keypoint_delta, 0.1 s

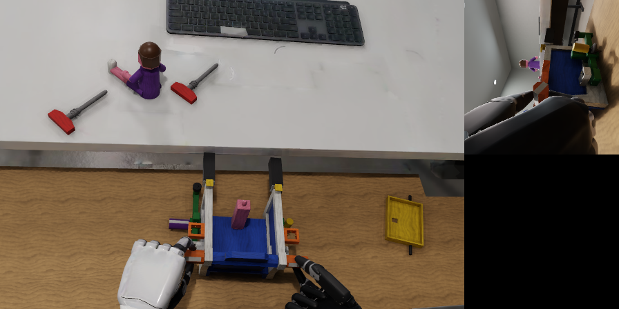R 210 740 331, -50 -9 86, 0 99 11, 17, tips -22 93 166, -23 134 173, -27 102 120, -46 104 116, -64 103 111. L 46 741 329, 52 59 62, -2 -72 70, 18, tips -5 94 163, -4 135 174, 7 99 121, 26 105 118, 44 109 116. Camera 713, 12 81 58, 99 -14 0

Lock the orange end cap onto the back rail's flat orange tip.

R499510498500500497500466497t500500500i500500500 L499491507501531471500501493t500500500i500500500m500500500l500500500
